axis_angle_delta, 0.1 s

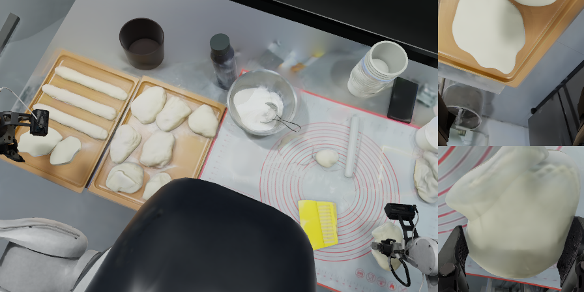R 284 -492 56, 5 1 -100, 29 -96 1, 84. L 177 615 141, 0 0 -100, -89 -45 0, 112. Camera 160 -5 1024, 23 9 -97, 36 -93 0

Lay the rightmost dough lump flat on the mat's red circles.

right position: 2.9 5.1 0.5; rotation: 0.03 -0.03 1.00 17.0; gripper: 7.3
left position: 0.0 0.0 0.0; rotation: -0.27 -0.83 0.49 0.1; gripper: 11.3
